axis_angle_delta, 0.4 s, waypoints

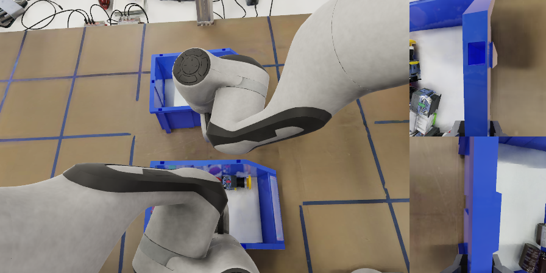R 480 -19 119, 26 -10 -96, 97 6 25, 6. L 133 -15 119, 25 9 -96, -97 4 -24, 7. Camera 112 -24 752, 41 4 -91, -3 -100 -5

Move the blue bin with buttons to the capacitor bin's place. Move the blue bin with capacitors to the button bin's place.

right position: -0.3 -0.1 0.2; rotation: -0.01 0.71 0.70 0.6; gripper: 4.6
left position: 0.0 0.2 0.3; rotation: 0.81 -0.57 -0.17 0.1; gripper: 4.8
